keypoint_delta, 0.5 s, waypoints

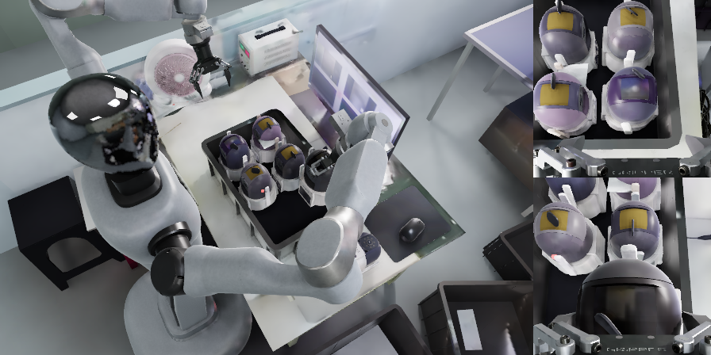R 171 953 622, -20 93 30, 84 1 55, 102. L -168 938 911, 20 93 -32, -85 0 -53, 101. Camera 1346, 0 85 52, 100 0 0

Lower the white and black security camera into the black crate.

R504492515534499525466498481 L500500500496500498504500503
